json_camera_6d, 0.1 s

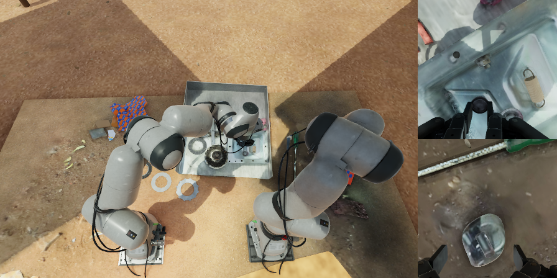R 619 121 1155, 2 47 89, 49 -77 40, 89. L 181 29 1207, 2 46 89, 84 47 -26, 24. Camera 1139, -1 -46 -89
{"right": {"position": [0.619, 0.121, 1.155], "rotation": [-0.871, -0.428, 0.240, 0.491, -0.775, 0.399], "gripper": 0.089}, "left": {"position": [0.181, 0.029, 1.207], "rotation": [0.538, -0.754, 0.378, 0.843, 0.472, -0.258], "gripper": 0.024}}

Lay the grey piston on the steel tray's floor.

{"right": {"position": [0.621, 0.129, 1.176], "rotation": [-0.872, -0.429, 0.235, 0.489, -0.776, 0.399], "gripper": 0.089}, "left": {"position": [0.182, 0.030, 1.214], "rotation": [0.536, -0.757, 0.374, 0.844, 0.472, -0.253], "gripper": 0.000}}
